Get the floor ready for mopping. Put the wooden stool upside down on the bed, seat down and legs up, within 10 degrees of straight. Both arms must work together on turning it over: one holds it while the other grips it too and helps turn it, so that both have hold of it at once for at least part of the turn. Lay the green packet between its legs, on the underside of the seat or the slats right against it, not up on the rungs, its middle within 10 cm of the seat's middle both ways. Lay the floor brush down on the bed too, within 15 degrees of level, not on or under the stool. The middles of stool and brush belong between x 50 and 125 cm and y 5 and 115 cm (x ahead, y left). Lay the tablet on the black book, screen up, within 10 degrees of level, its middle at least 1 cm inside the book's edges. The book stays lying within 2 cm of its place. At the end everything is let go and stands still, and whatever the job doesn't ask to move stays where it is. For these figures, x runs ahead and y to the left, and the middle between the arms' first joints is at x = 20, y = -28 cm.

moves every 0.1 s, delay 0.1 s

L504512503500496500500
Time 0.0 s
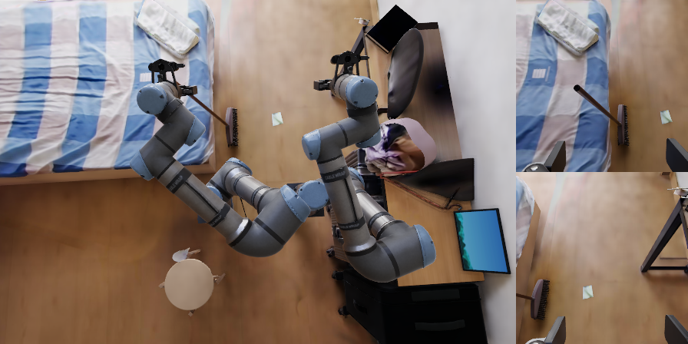C580 R562760375497586550600500506088 L426763370499587549600498505088

L509524506501493500500
L517545512502486500495
L524563516503481501495
L530580521503475501492
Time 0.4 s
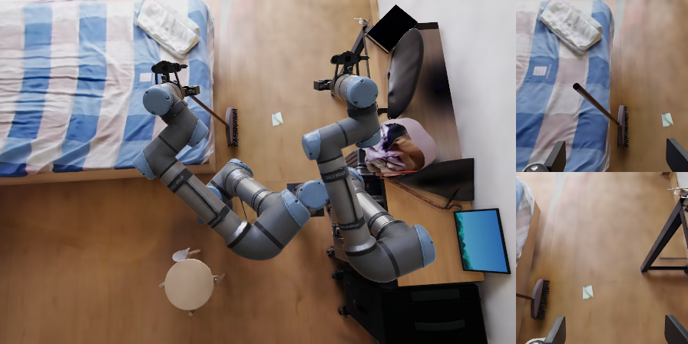C580 R562760375497586550600500506088 L428768371496587549599498511088

L535591523504472501490
L538598525504469501492
L540602525505468500493
L541603525505468501491
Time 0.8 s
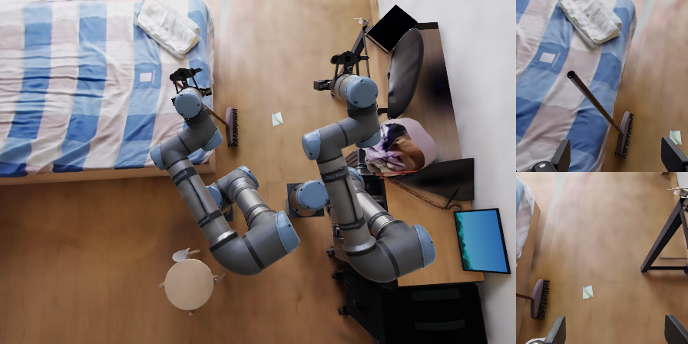C580 R562760375497586550600500506088 L435789377484586548595499533080

L542604525505467501494
L542604524505467501492
L542605524505467501493
L541605523505468501492
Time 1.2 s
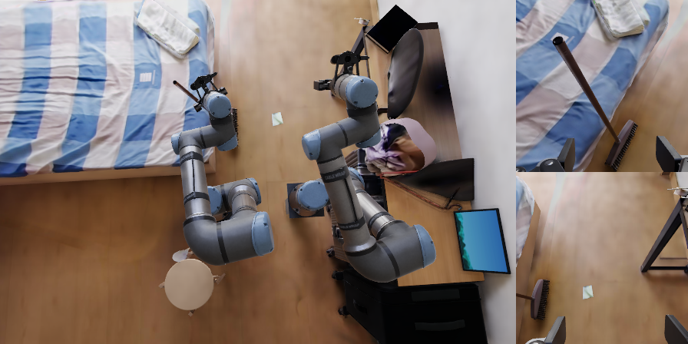C580 R562760375497586550600500506088 L445814383471584545582498557073

L540606523505469501493
L536607522505470502491
L533609522504472502493
L529610522505474502492
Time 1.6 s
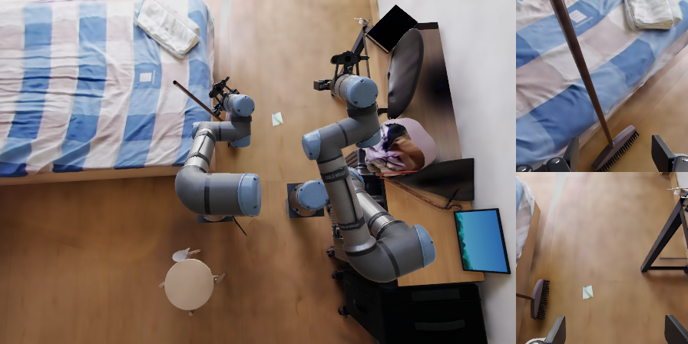C580 R562760375497586550600500506088 L455843390458583538562496578065

L525611521505476503493
L520613520505478503494
L516614519505480503495
L510615517504483504500
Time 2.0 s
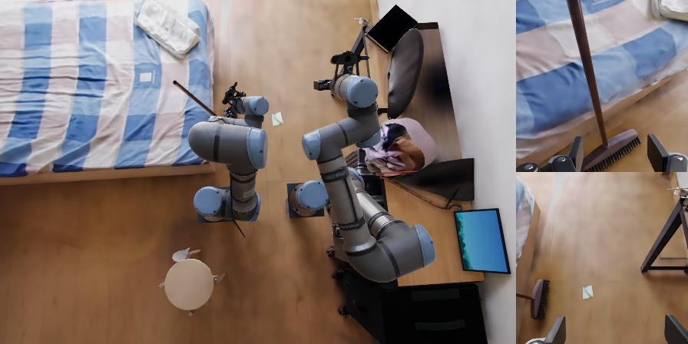C580 R562760375497586550600500506088 L461869395449580531545494589059

L506615516504485504500
L501616515504488505500
L497616514504490505500
L492616512504493506500
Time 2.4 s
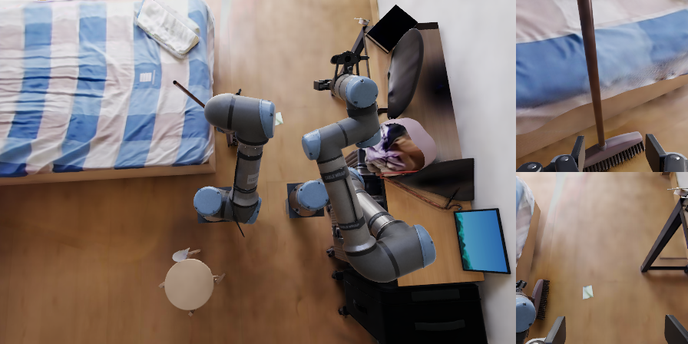C580 R562760375497586550600500506088 L462893399444578528535492593057

L488616511504495506500
L484615509504497506500
L481615508504498506500
L480607507503499506500
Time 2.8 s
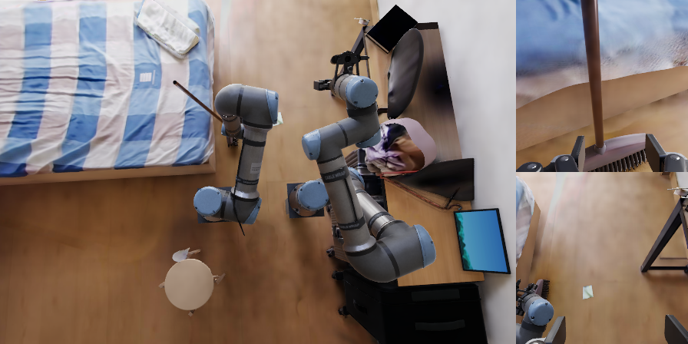C580 R562760375497586550600500506088 L459924403438574527531491595057

L480599506503500506500
L484581505502500505500
L487564504502500504500
L491543502
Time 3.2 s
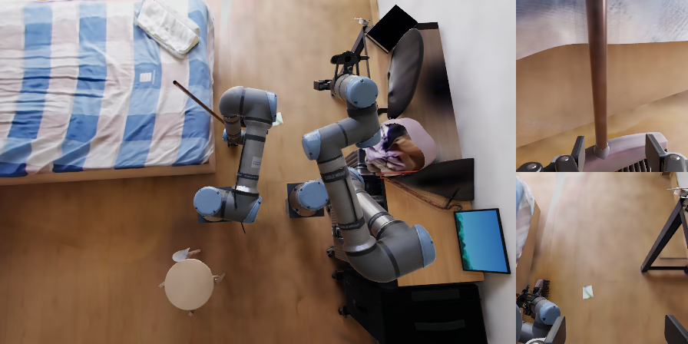C580 R562760375497586550600500506088 L455947404435570529531490594057

L494526501
L496514500
L498507500
L499503500
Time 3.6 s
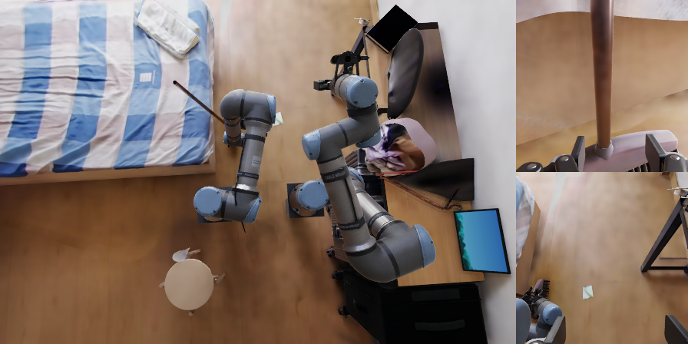C580 R562760375497586550600500506088 L454953405434569529531490594057

hold
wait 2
L490507501500500502500
L482514501501500503500
L471523504501500504495
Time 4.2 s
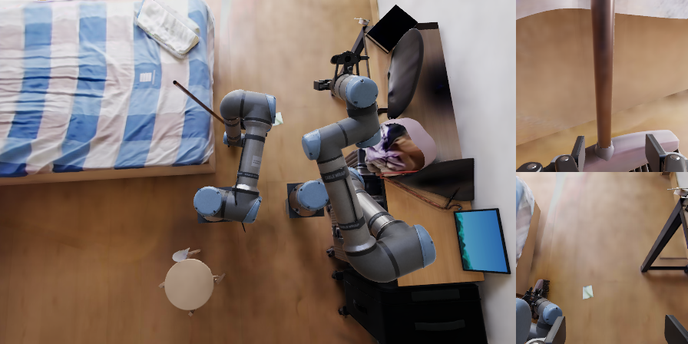C580 R562760375497586550600500506088 L452954405434569529532490594057

L463530507502500505495
L464530508501500504491
L468527508501500503491
L477520506501500502495
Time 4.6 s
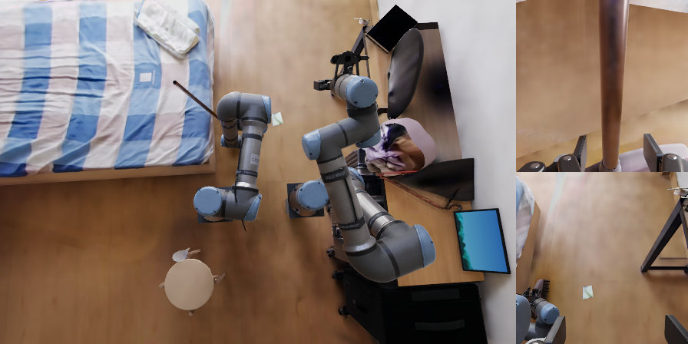C580 R562760375497586550600500506088 L445960406431566530532490594053

L485512504
L492507502500500500460
L496503501500500500460
L498501501500500500460
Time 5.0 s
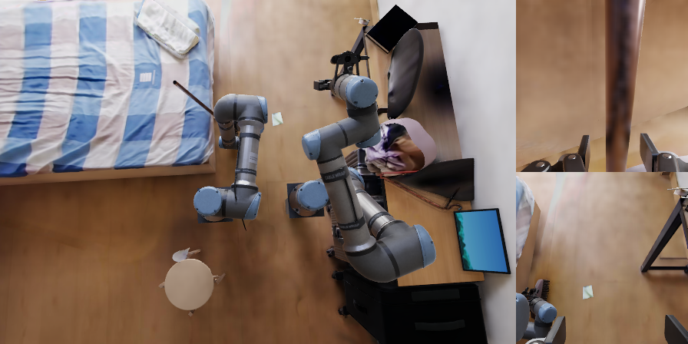C580 R562760375497586550600500506088 L441964407431565531532490594049

L500500500500500500460
L500500500500500500462
L500500500500500500478
L500500500500500500481
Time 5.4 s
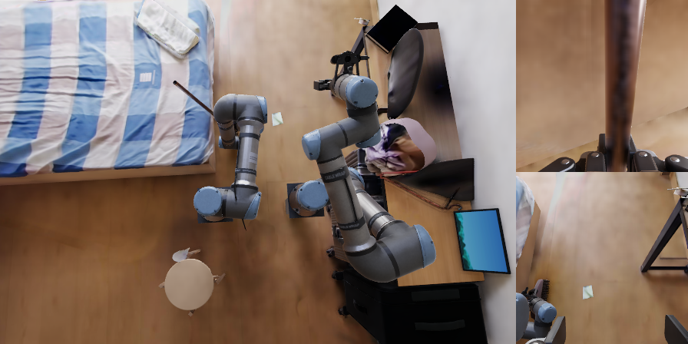C580 R562760375497586550600500506088 L441964407431565531532490594019

L500500500500500500481
L504487500500500500481
L508474500
L515450501
L521429503
L526411502500500499490
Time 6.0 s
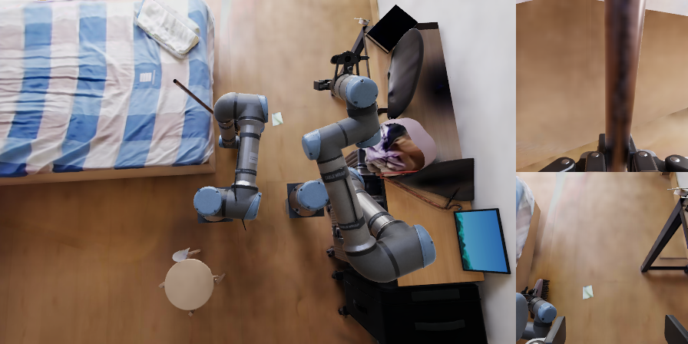C580 R562760375497586550600500506088 L443957407430565530532490594019

L528399502500500498490
L525391499500500493490
L522386497500501489490
L515384493499502482490
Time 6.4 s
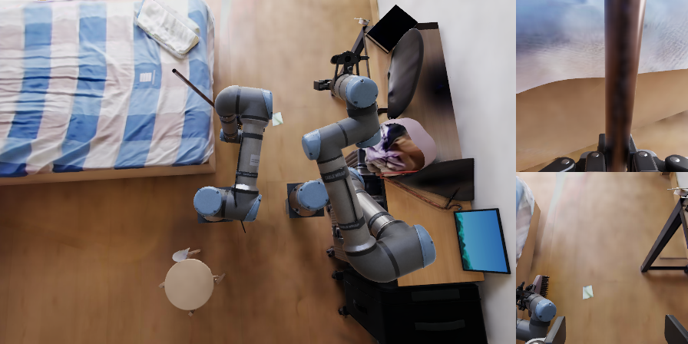C580 R562760375497586550600500506088 L449933408432567530531489594019

L509383490499502476490
L503383487498503471490
L499383485498503468490
L491384483498503466490
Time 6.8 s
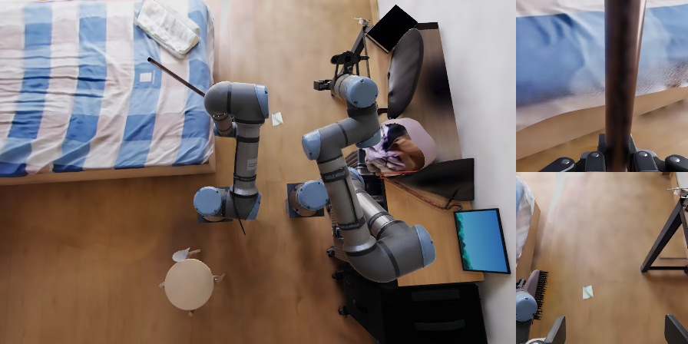C580 R562760375497586550600500506088 L451908407445578530531485594019

L483386481498503465490
L465396477498504465490
L449406475498504465490
L429428473499503468490
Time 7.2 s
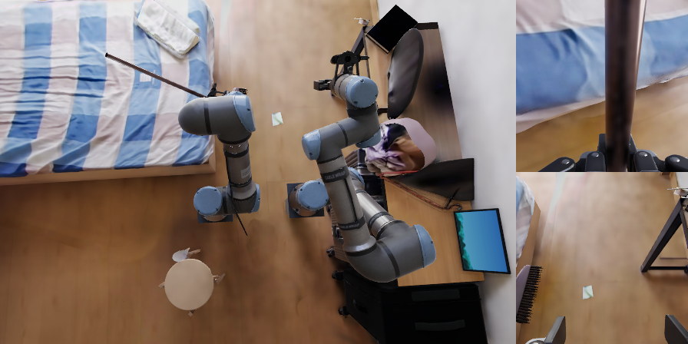C580 R562760375497586550600500506088 L446882403471591529528479594019

L413447472499503470490
L402469473500502475490
L395486474500502479490
L391498475501501482490
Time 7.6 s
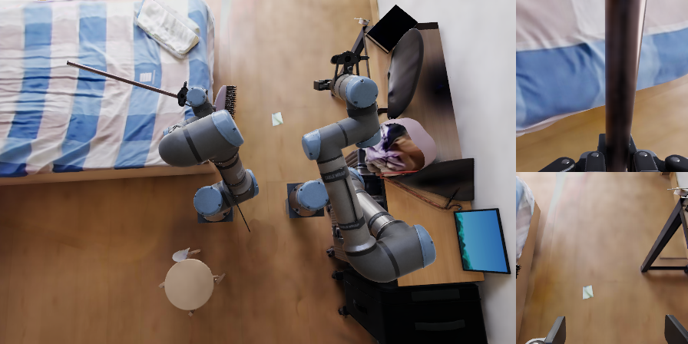C580 R562760375497586550600500506088 L424868395497596527524474594019

L388505476501501483490
L387509476501501484490
L386512476500501485490
L386513476500501485490
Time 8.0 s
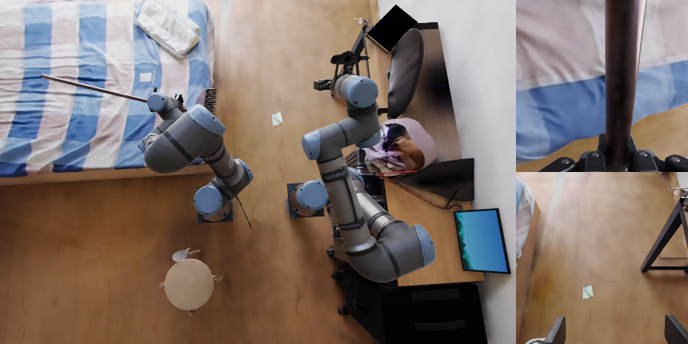C580 R562760375497586550600500506088 L397869390511596527521471593019

L386513476500501485490
L386513476500502485490
L386513475500502485490
L386513475500502485490
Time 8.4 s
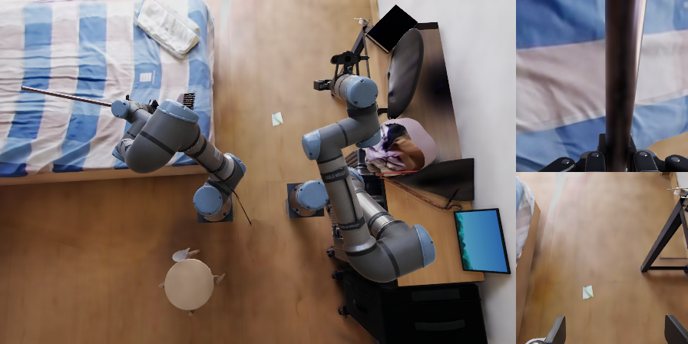C580 R562760375497586550600500506088 L369872384523594526518469593019

L386513475500501485490
L386514476500501485490
L386514476499501486490
L387516476499501486490
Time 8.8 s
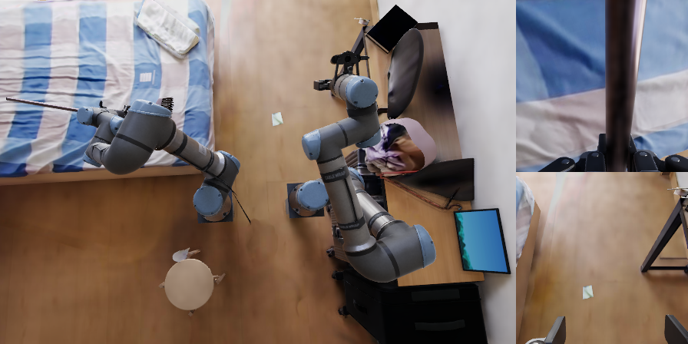C580 R562760375497586550600500506088 L345875379533591526516468593019

L387518476499501486490
L390529477499501487490
L394538479500501488490
L403554482500501490490
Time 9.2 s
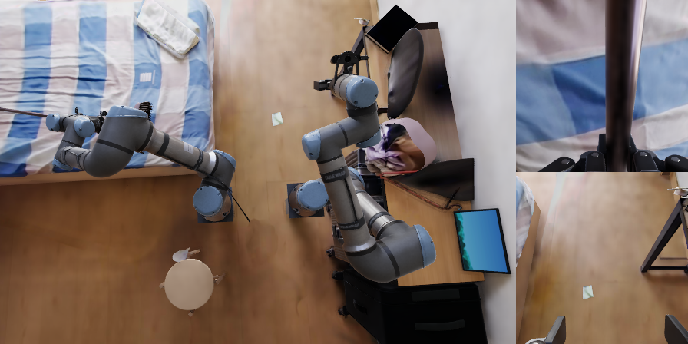C580 R562760375497586550600500506088 L315881373545586525513467593019

L411567485500501492490
L426575488500501494490
L438578491500500496490
L454568494
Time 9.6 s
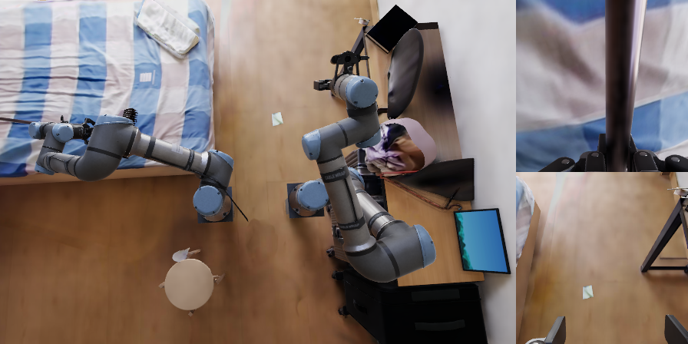C580 R562760375497586550600500506088 L294897370550583524511466593019

L466557496
L479538498
L488524499
L494512499
